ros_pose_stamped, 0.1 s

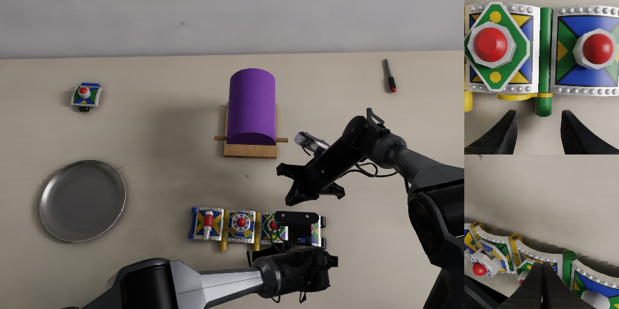R 285 -107 60, -26 52 -81, -14 -85 -50, 0. L 168 -99 36, 27 2 -96, -5 -100 -4, 36. Camera 10 -1 872, 43 3 -90, 1 -100 -3
right_pose: {position: {x: 0.2849, y: -0.1067, z: 0.0600}, orientation: {x: -0.951, y: 0.033, z: 0.147, w: 0.269}}
right_gripper: {position: 0.0000}
left_pose: {position: {x: 0.1681, y: -0.0993, z: 0.0358}, orientation: {x: -0.990, y: 0.028, z: -0.135, w: 0.014}}
left_gripper: {position: 0.0357}

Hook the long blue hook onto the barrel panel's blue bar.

right_pose: {position: {x: 0.2819, y: -0.1088, z: 0.0669}, orientation: {x: -0.953, y: 0.028, z: 0.148, w: 0.264}}
left_pose: {position: {x: 0.1654, y: -0.1023, z: 0.0552}, orientation: {x: -0.991, y: 0.031, z: -0.131, w: 0.013}}
left_gripper: {position: 0.0370}
